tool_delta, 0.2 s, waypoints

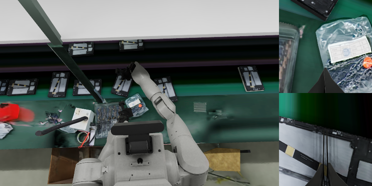R -170 1255 649, -53 85 -4, 1 6 100, 7. L -118 1237 361, 5 76 65, 95 -23 20, 0. Camera 1296, -1 93 38, 100 2 0

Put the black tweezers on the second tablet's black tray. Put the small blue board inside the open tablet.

R489502500501500502493 L505500500500501500500
